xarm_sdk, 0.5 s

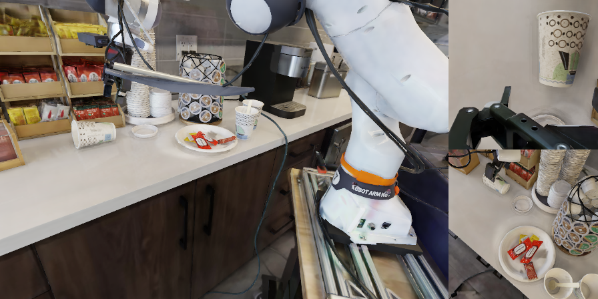R 727 -127 146, 14 25 -96, 82 -57 -3, 88. Camera 267 536 397, 12 -88 -47, -98 -18 9
arm.set_servo_cartesian([726.7, -127.1, 146.2, -178.3, -16.8, 54.5])
arm.set_gripper_position(849)

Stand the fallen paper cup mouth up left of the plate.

arm.set_servo_cartesian([768.3, -107.6, 136.3, -180.2, -9.9, 51.0])
